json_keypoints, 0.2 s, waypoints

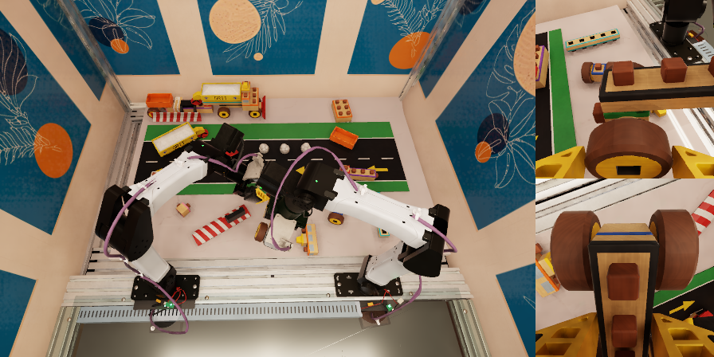R 130 -32 214, 8 26 -96, 29 92 28, 31. L 231 -9 196, -25 -83 -50, -95 31 -5, 51. Camera -166 -1 943, 50 -1 -87, -1 -100 0
{"right": {"points": [120.3, -63.7, 329.3, 122.9, -55.4, 206.9, 137.6, -8.6, 221.0]}, "left": {"points": [260.7, 90.4, 256.0, 197.5, 2.1, 193.9, 264.5, -20.1, 197.6]}}

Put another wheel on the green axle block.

{"right": {"points": [120.4, -63.3, 329.8, 126.8, -42.1, 211.5, 132.6, -23.7, 216.8]}, "left": {"points": [259.4, 85.6, 254.0, 215.5, -8.8, 192.5, 243.8, -17.9, 193.4]}}
